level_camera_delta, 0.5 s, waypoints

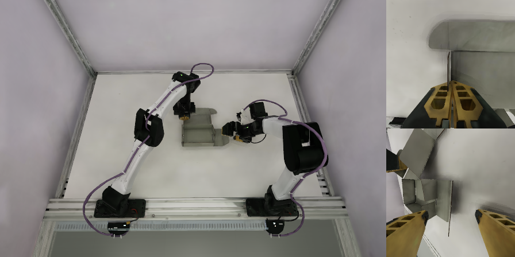R 169 911 477, -63 76 17, 77 63 2, 80. L -46 909 572, -3 99 -10, 100 4 2, 1. Camera 955, 0 87 49, 100 0 0

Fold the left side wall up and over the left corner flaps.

R482506490499501505477 L492498488494500504499
